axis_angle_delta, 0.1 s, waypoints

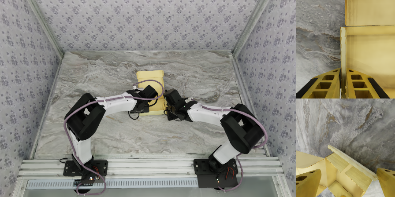R 311 -100 53, 60 18 -78, -76 -19 -62, 87. L 306 59 33, 42 4 -91, 5 -100 -2, 6. Camera -186 15 942, 52 -1 -86, -1 -100 0

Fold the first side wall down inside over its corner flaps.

right position: -1.1 -0.4 -0.8; rotation: -0.75 0.61 0.25 1.5; gripper: 8.8
left position: 0.0 0.0 0.0; rotation: -0.18 0.96 -0.22 0.3; gripper: 0.0
